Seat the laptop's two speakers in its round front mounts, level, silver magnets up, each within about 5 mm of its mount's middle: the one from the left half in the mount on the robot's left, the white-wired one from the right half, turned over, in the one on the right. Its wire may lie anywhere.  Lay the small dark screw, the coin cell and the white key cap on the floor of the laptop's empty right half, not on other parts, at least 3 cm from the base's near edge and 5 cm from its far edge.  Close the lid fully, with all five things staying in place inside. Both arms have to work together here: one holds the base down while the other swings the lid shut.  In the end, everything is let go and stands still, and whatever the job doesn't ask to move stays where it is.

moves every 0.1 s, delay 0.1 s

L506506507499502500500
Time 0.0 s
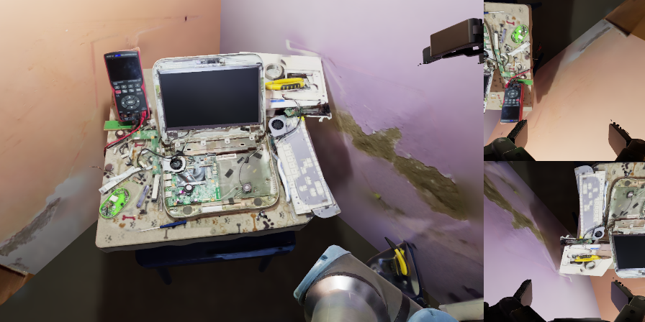C562 R582588343490588546401496485088 L399585314493588546401501484088

L523523525496506500500
L551549547493512501500
L579577561489517501500
L603600560487521503500
L572570536491514502500
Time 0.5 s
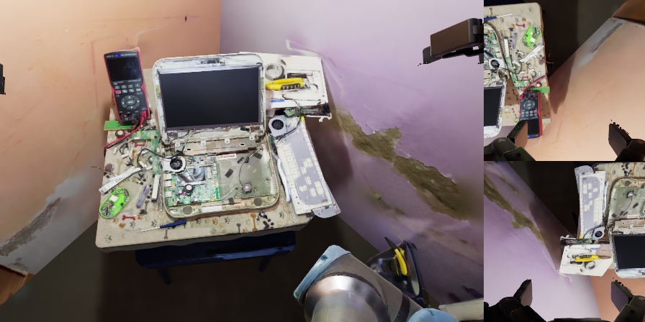C562 R582588343490588546401496485088 L420605330499592538400499499088

L581579522490516503500
L592595510489518504500
L582586506490517504500
L573582490491516505500
L571585478491516506500
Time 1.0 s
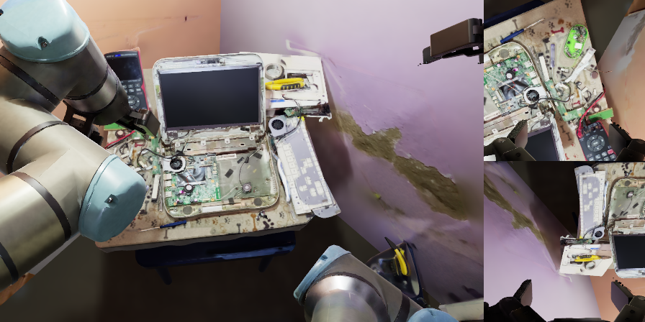C562 R582588343490588546401496485088 L457643339501597523404495526088

L562577478492514505500
L546562475494511504500
L536552474495510504500
L535553473495510505500
L514522487498505502500
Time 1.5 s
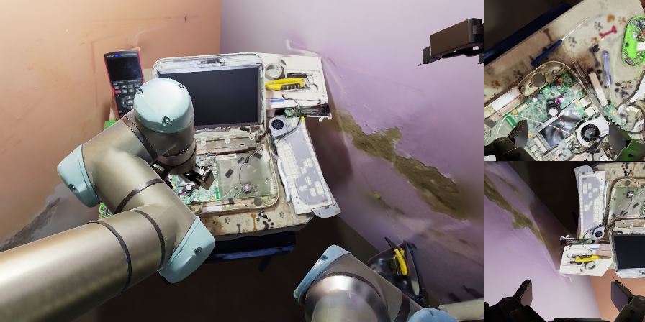C562 R582588343490588546401496485088 L482675328497599512412492546088

L503506497
hold
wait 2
L499500500500498500500
L500499500500493500500
L501499500499485501500
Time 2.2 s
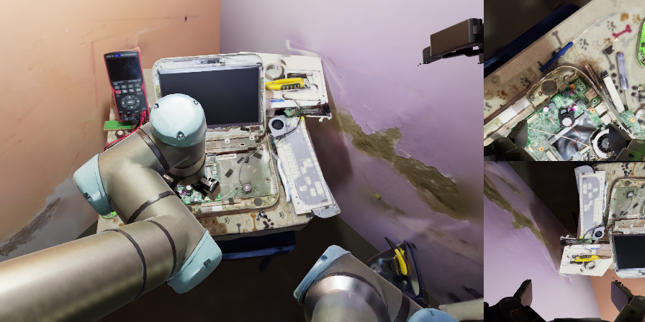C562 R582588343490588546401496485088 L484679326496599511412492547088

L502497501499479501500
L502497501500476502500
L502497500501476502500
L502497500501477502500
L502497500500481501500
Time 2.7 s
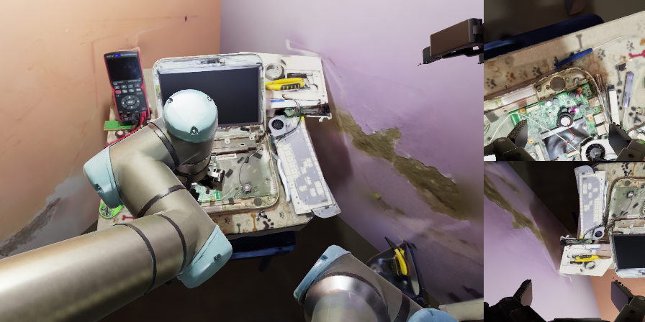C562 R582588343490588546401496485088 L485678326490599508401489513088

L502498501500488501500
L502499500500495501500
hold
hold
hold
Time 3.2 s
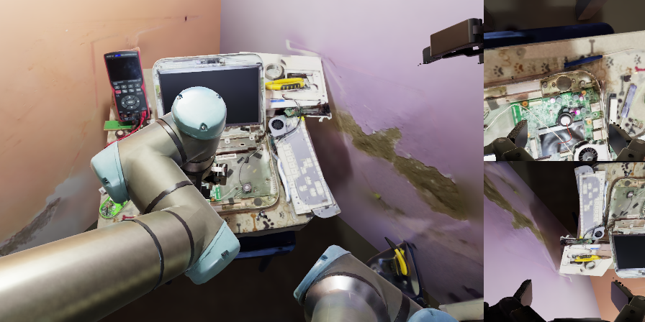C562 R582588343490588546401496485088 L485677326488599507401488502088

hold
L500504501495502500460
L500508502489503500460
L499512503484504500460
L500512503484504500463
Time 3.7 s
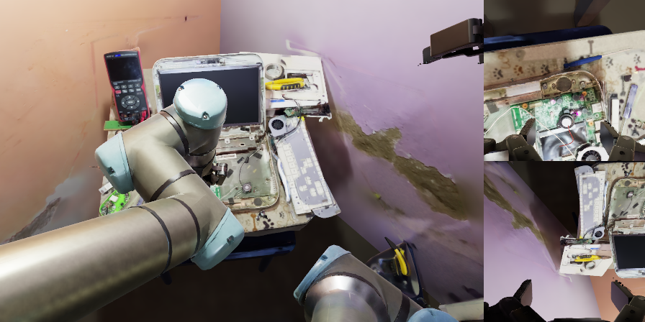C562 R582588343490588546401496485088 L485679326488599499401488505064

L499512503485505501478
L499512502487504501488
L498512501492503500500
L498512500497501500500
L498509500
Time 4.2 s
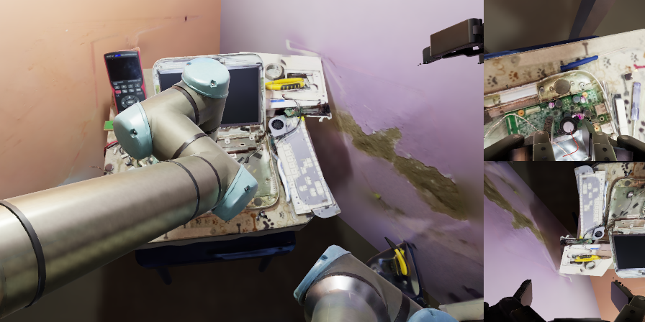C562 R582588343490588546401496485088 L485684327487597481401490513035

L498506500
L499504499
L499504499
L499504499
L499502500
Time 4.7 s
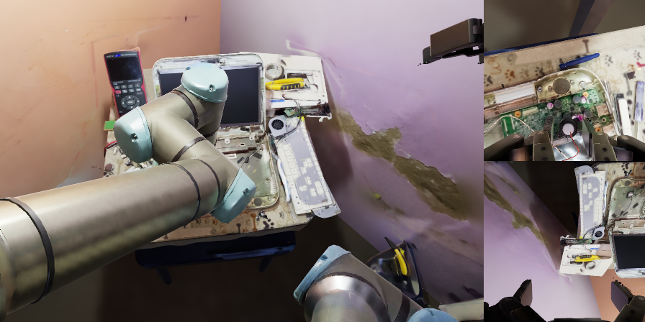C562 R582588343490588546401496485088 L484686327487597481401489513035

L499501500500500500466
L499501500500500500466
L499501500500500500466
L499501500500500500475
L499500500500500500475
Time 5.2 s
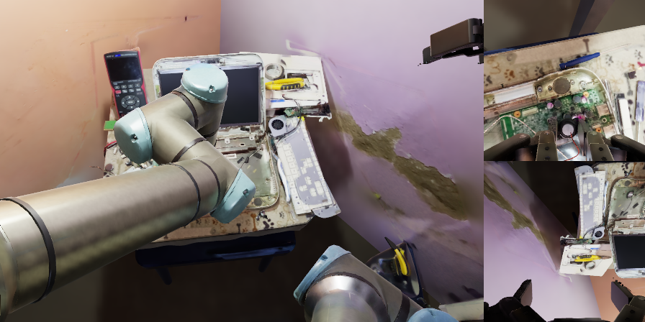C562 R582588343490588546401496485088 L484687327487597481401489513026

L499500500500500500475
L499498500
L499496500
L499492500
L500489500
L501485492501494496490
L501484484502489493490
L501483477502484490490
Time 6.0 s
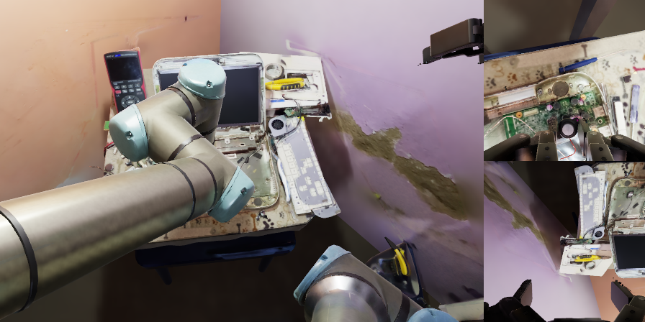C562 R582588343490588546401496485088 L484683325490598481401492510026

L501484477502485490490
L501484477502484490490
L501484478502485491490
L501489486502490494490
L500495494501496497490
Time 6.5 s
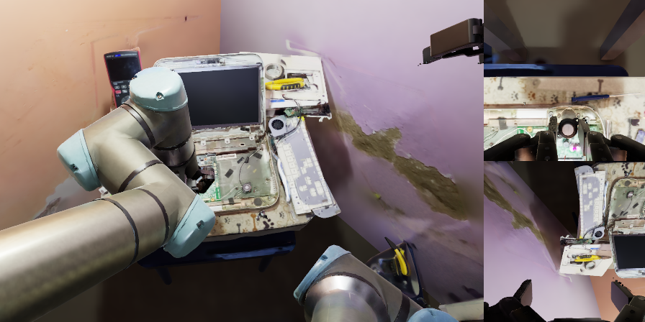C562 R582588343490588546401496485088 L484676315508598484401506486026

hold
hold
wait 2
L500504500
L500509500499501500490
L500513500499502501490
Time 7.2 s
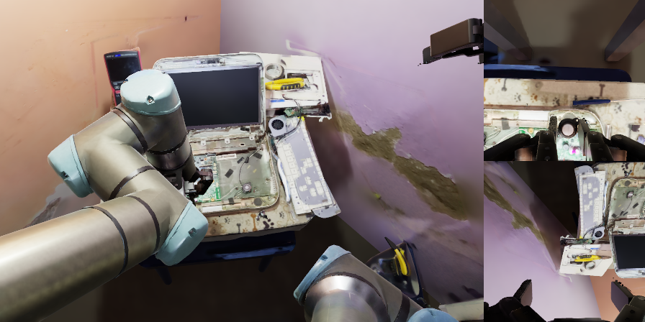C562 R582588343490588546401496485088 L485676315510598485402508484026

L500513500
L501512500499502501490
L500513500
L501513500499502500490
L501512500
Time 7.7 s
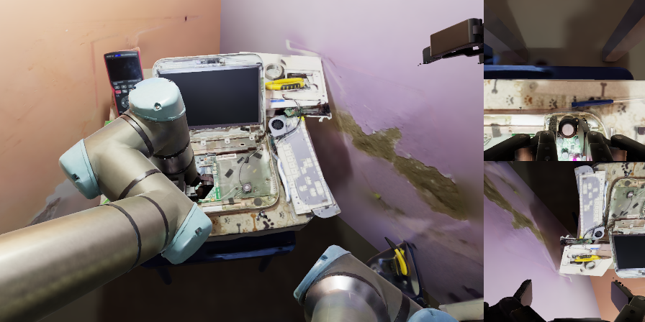C562 R582588343490588546401496485088 L485682315509598483401507487026

L500513499
L500513500
L500510500
L500506500
L500504499
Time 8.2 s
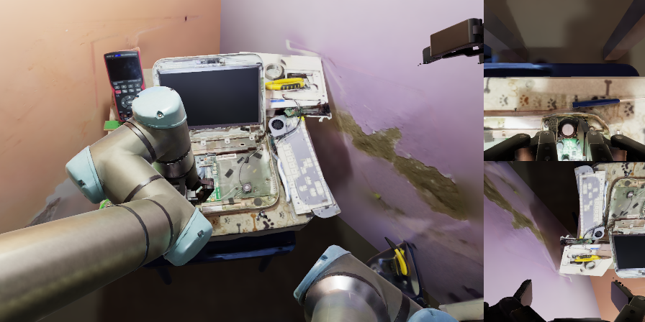C562 R582588343490588546401496485088 L485687315509598483401507487026

L500504500
L500503500
hold
L500501500500501500514
L500501500500501500507
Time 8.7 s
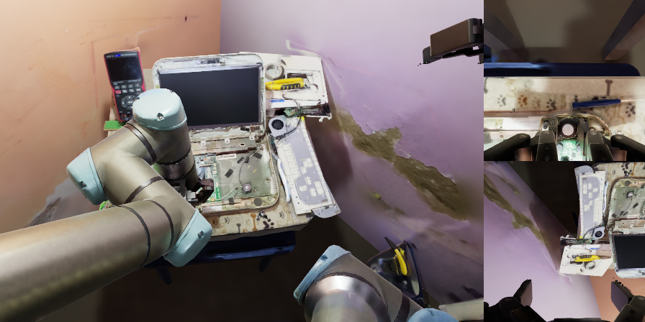C562 R582588343490588546401496485088 L485687315509598483401507488026

L500500500500500500507
hold
L500498500
L500496500
L500492500
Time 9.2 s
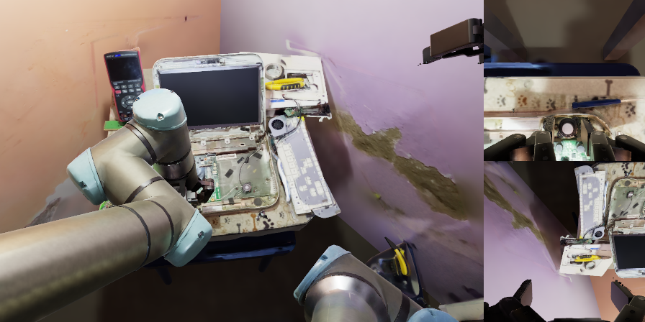C562 R582588343490588546401496485088 L485687314509598483401507488032

L500488500
L500485500
L500483500
L490474499500501500518
L479466497500501500518
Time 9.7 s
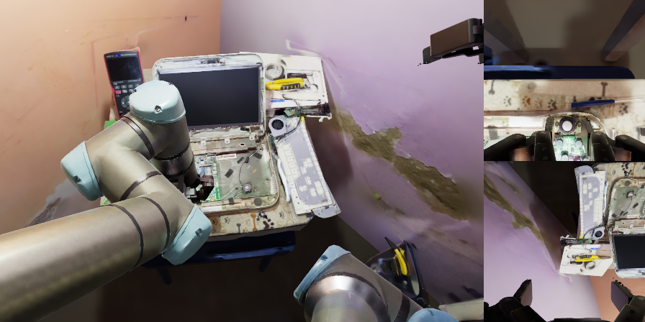C562 R582588343490588546401496485088 L484682314509598483401507488032

L469459496500500500518
L467458495500500500506
L478472497
L491487499
hold
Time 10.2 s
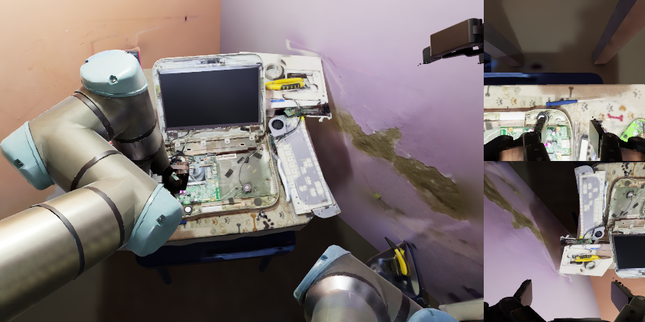C562 R582588343490588546401496485088 L473666312509598482401507488050

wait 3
R500501501
R498504502499501501500
R496509504498503503500
R494514507496505504500
R493519509496506505500
R490524511495507506500
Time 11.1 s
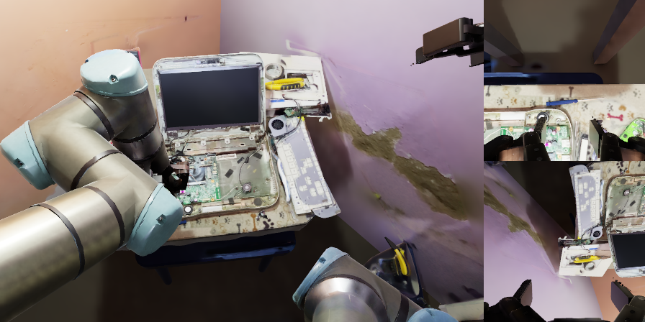C562 R581591345488589544401493489088 L473666313509598483401507488050

R487528512494509507500
R483532513492510508500
R480536513491511508500
R477540512491512508500
R473542511490513507500
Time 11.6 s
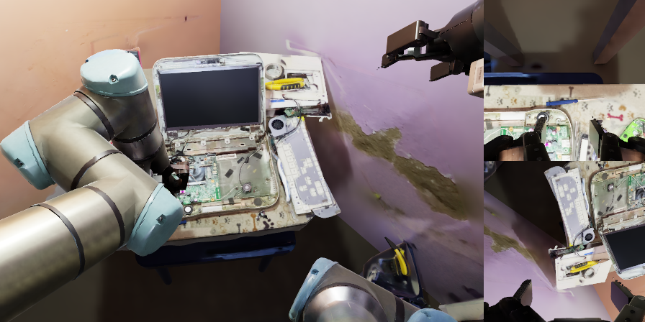C562 R574605350484592536402481505088 L473666313509598483401507488050

R470545509489514506500
R467547507489514506500
R465550505489515505500
R462551501489516504500
R461552498488516503500
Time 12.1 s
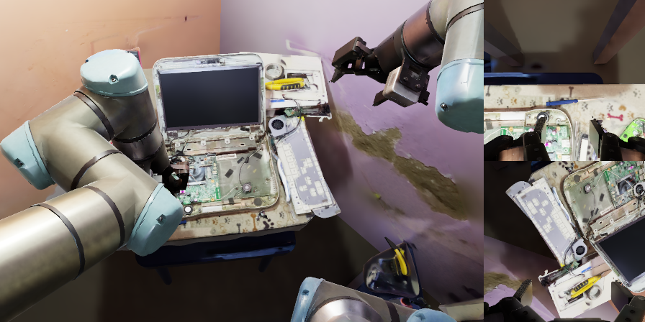C562 R558628354482596523409475534088 L473666313509598483401507488050

R460552493488516502500
R460552490489516502500
R460551486490516500500
R462550483490515499500
R464548480491515498500
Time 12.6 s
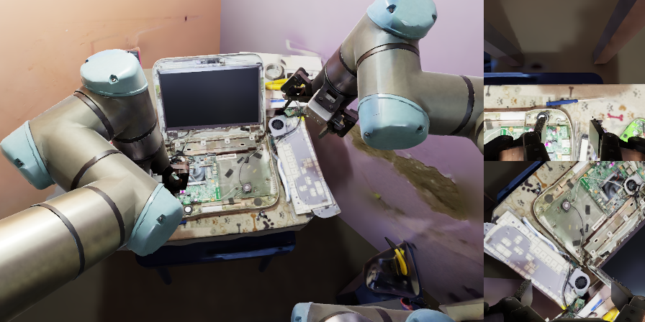C562 R541649350484598512420480557088 L473666313509598483401507488050

R467546478492515498500
R469543476493514497500
R472539476493513497500
R475536476494512497500
R479532477495511497500
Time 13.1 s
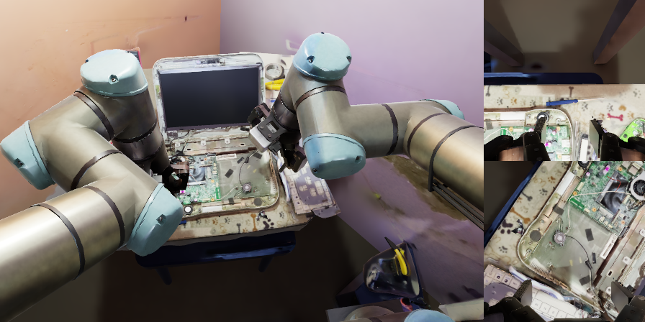C562 R526670339490599502436492576088 L473666313509598483401507488050

R483528478496509497500
R486523480497507497500
R489519484498506497500
R492514488498505498500
R496509493499503499500
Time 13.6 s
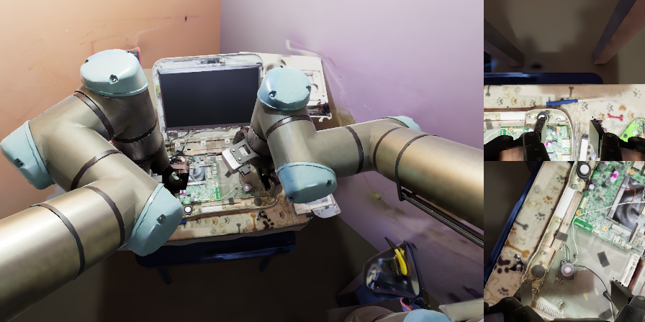C562 R520679331494600499444497583088 L473666313509598483401507488050

R499504496
R499502498
hold
hold
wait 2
R500504500500500500460
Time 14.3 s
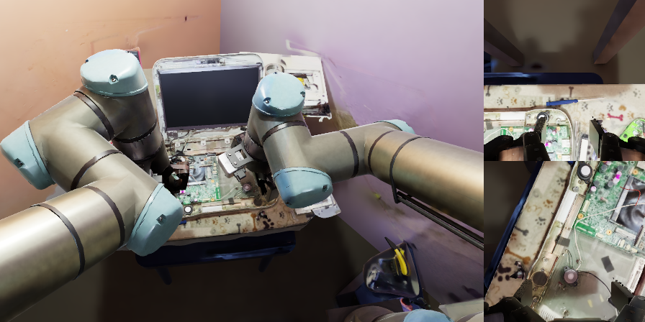C562 R519681330495600499446498584088 L473666313509598483401507488050

R499507500500500500460
R499510500500500500460
R498510500500500500460
R499510500500500500472
R498510500500500500484
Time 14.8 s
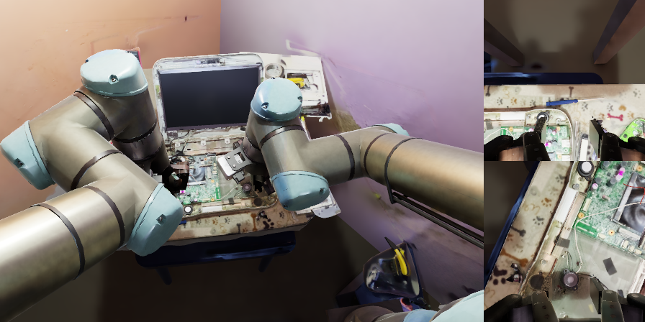C562 R519684330495600499446498584039 L473666313509598483401507488050

R500512500
R500513500
R501510500
R501506501
R501504501
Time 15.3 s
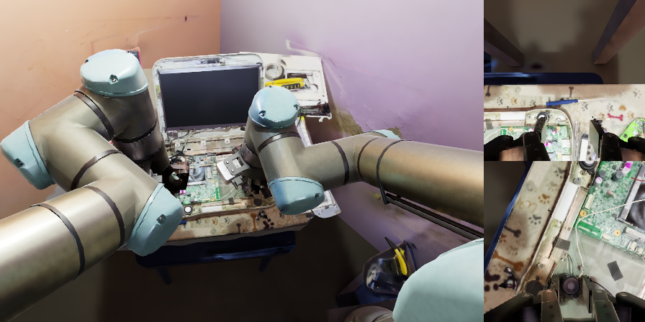C562 R518689330495600499446498584030 L473666313509598483401507488050

R501504500
R500503499
R501501499
R501501499499500500471
R501501499499500500471
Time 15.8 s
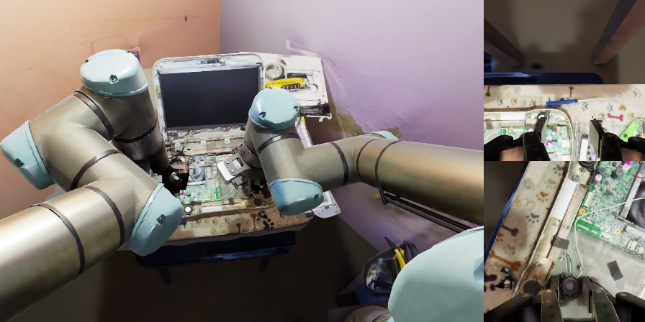C562 R518690331494600499446498584029 L473666313509598483401507488050

R501501499499500500472
R500500500500500500479
R500500500500500500479
R500500500500500500479
R500498500
R500496500
R500491500
R499488502
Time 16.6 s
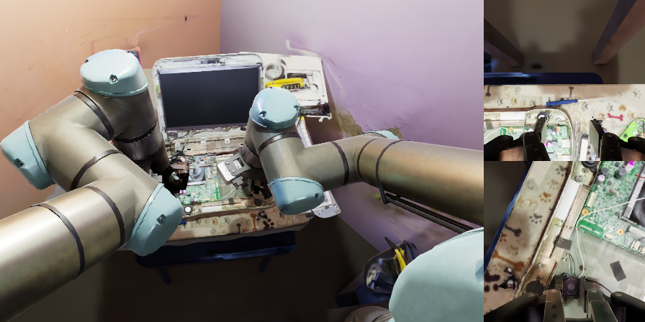C562 R519689330495600498446499584021 L473666313509598483401507488050

R499472502
R500458501
R500465501
R500485501
hold
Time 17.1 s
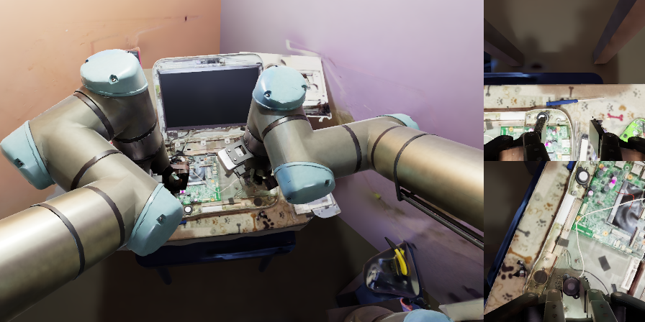C562 R519677330495600498446498584021 L473666313509598483401507488050

hold
hold
hold
hold
R500494499495500507490 L506496501504498495500
R500489497491500513490 L513492502507496490500
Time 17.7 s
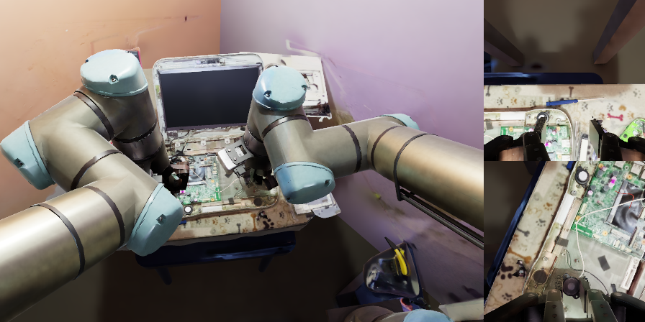C562 R519677330494600498446498584021 L473666313509598483401507488050

R500484496487500518490 L518489501509494486500
R500485496488499518490 L519489501509494486500
R501484497487499518490 L519489501509494486500
R501484497488499518490 L519489501509495486500
R500484497487499518490 L518489501509495486500
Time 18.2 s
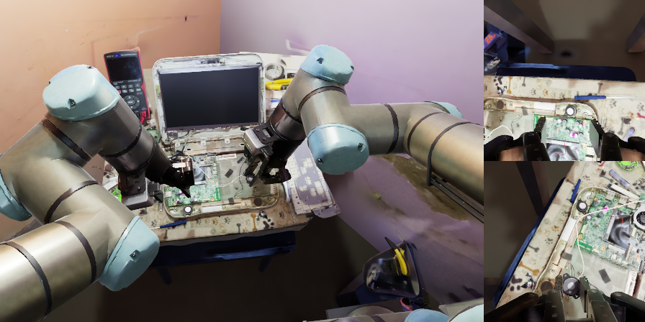C562 R519671328468592479445500584021 L481662314530595498406529482050

R500485496488499518490 L518489501509495486500
R501485496487499518490 L518489501509494486500
R501485496488499518490 L519488501509494486500
R501485497487499518490 L518488501509494486500
R501484497487499518490 L518488501509495487500
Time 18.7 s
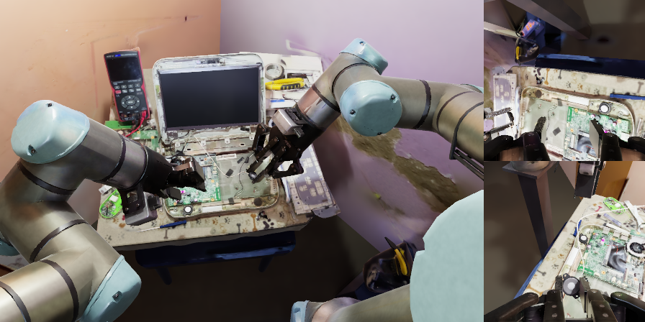C562 R519664326445574461444501583021 L490656314550585515417552481050

R501484497487499518490 L517489501509495487500
R501484496487500518490 L518489501509495487500
R501485496488500518490 L518490501509494486500
R502484497487499518490 L518490501509494486500
R501484497488499518490 L517490501509494486500
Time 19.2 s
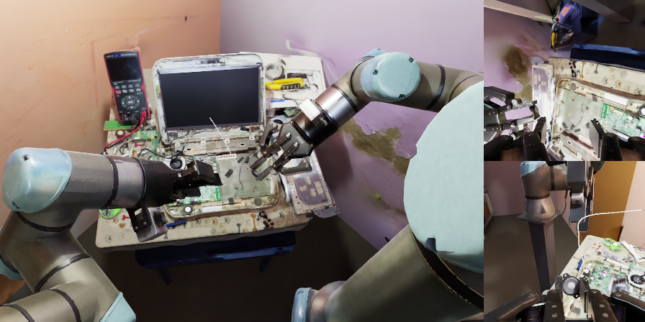C562 R520657325428546448442502582021 L498651315565569532432571483050

R501484498487499518490 L517489501509495487500
R501485497487500518490 L518489501509495487500
R502485498487499518490 L518489501509495486500
R502484497487499518490 L517489501509494486500
R502484497487499518490 L517489501509494486500
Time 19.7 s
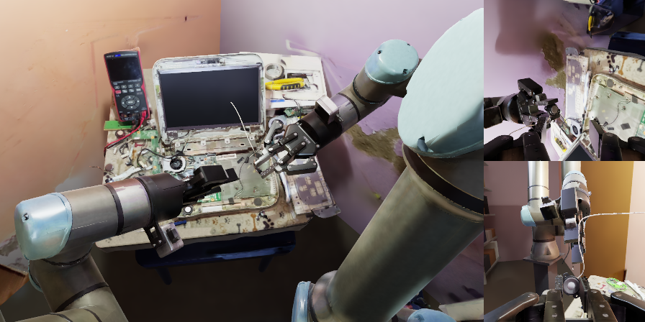C562 R520649323420509441440501580021 L507645316575546548453588491050

R503484497487499518490 L517489501509494487500
R503484497488499518490 L517489502509495487500
R503484497488499518490 L517489501509495487500
R502484497487499518490 L518488501509495486500
R501490498491499512490 L511493500506497491500
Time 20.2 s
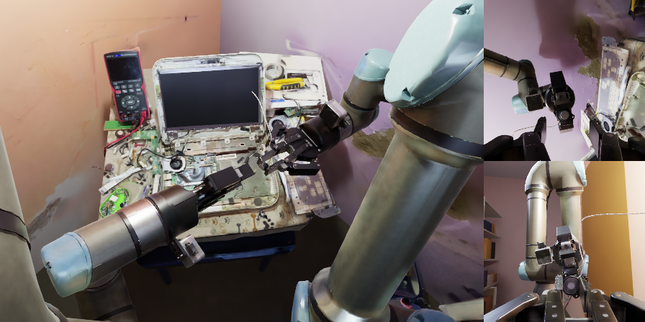C562 R522642322423477441439500579021 L514640317577524559471596500050

R500496499496500505490 L504497501502498496500
L499500500
hold
hold
hold
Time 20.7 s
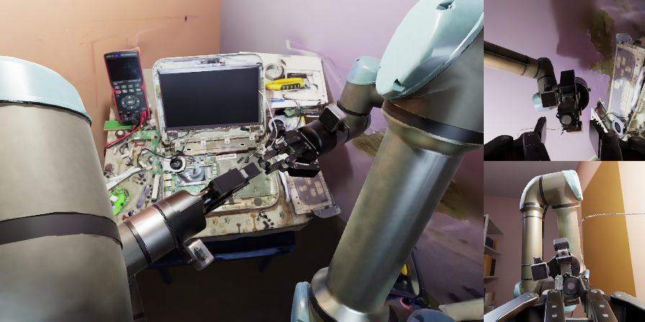C562 R522641322425468442439500579021 L516639317577517561476597503050

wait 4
L503501503500499501489
L506501505499499502489
L508501506499498503489
L505500504
L504501504500499502500
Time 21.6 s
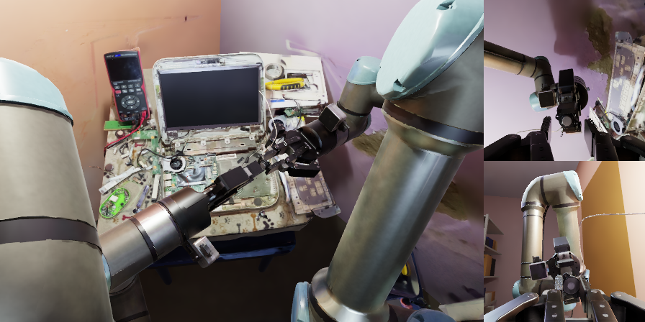C562 R522641322425468442439500579021 L518639318575520563473596501039

L505501503499499502500
L506501504
L505500503499498501500
L504501503
L504501503
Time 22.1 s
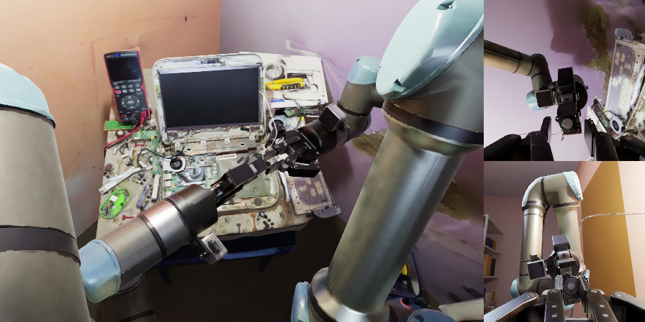C562 R522641322425468442439500579021 L520639320574522564472596500039

L504501503
L504502503
L503502502
L503502502
L502502502
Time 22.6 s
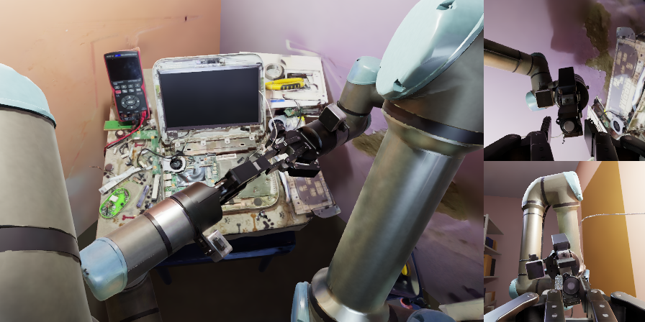C562 R522641322425468442439500579021 L521639321574522564472596500039

L502502502
L502502502
L503502502
L502502502
L502502501
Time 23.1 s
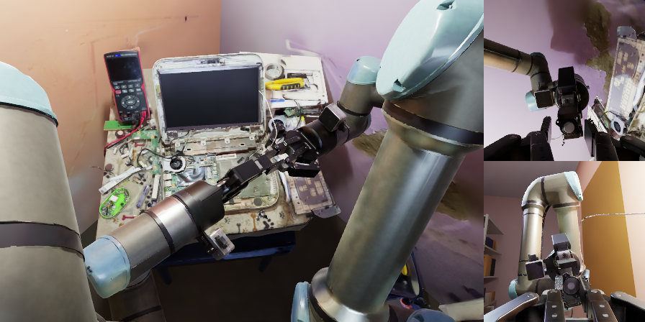C562 R522641322425468442439500579021 L522640322574522564472596500039

L502502501
L503502501
L503502502
L502502502
L502501502
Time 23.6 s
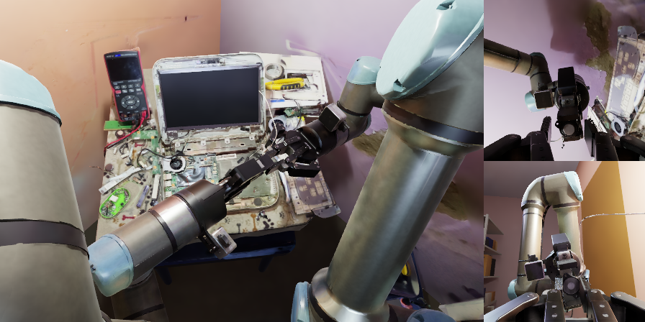C562 R522641322425468442439500579021 L523640322574522564472596500039

L501501501500500501461
L501501500500500501461
L500500500500500501461
L500500500500500500470
L500500500500500500470
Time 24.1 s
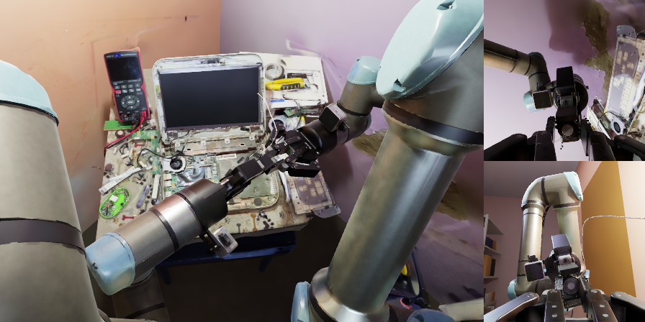C562 R522641322425468442439500579021 L523640323573523564471596499031

L500500500500500500470
hold
hold
hold
hold
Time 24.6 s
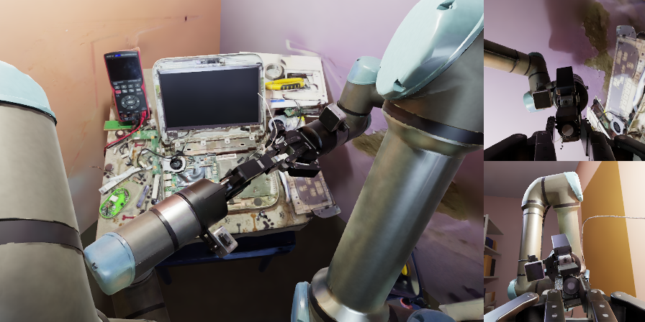C562 R522641322425468442439500579021 L523640323573523564471596499031

R500501500500500500529
R501501500500500500529
R501501500500500500529
R500500500500500500521
R504501504500500500509
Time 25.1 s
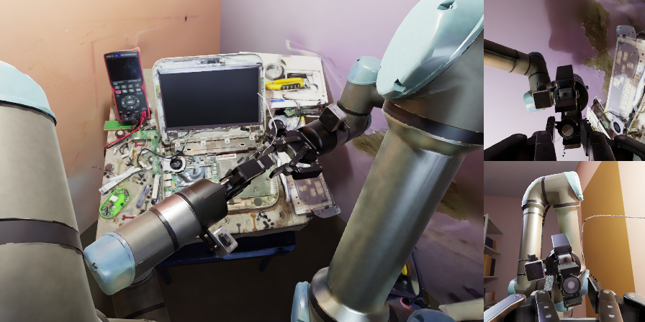C562 R522641322425468442439500579046 L523640323573523564471596499030

R509503507
R515495513
R517486515
R515472514
R513465511
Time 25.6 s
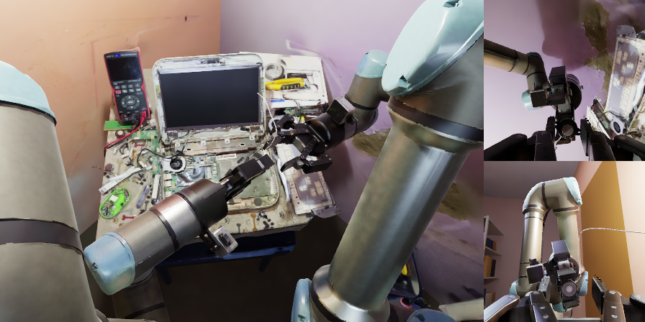C562 R527637327425468443439501579050 L523640323573523564471596499030

R507475506
R504490503
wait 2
R501500499502499500500
R503500496508499499500
R506499491516500498500
